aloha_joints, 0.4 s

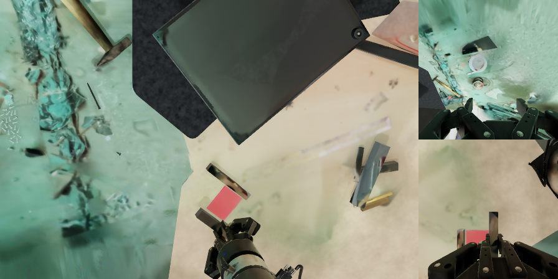R joints 60 -115 152 -127 -90 -83, 267 -308 51, 0 0 -100, -80 60 0, 18. L joints 71 -126 112 -103 -82 -16, 373 361 414, 47 0 -88, 1 100 0, 88. Camera 672 -80 974, -23 -20 -95, 5 -98 19
[1.248, -2.205, 1.961, -1.792, -1.424, -0.277, 1.00, 1.040, -2.015, 2.662, -2.220, -1.572, -1.452, 0.21]

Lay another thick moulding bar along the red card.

[1.248, -2.205, 1.961, -1.792, -1.424, -0.277, 1.00, 1.031, -2.028, 2.677, -2.225, -1.576, -1.461, 0.00]
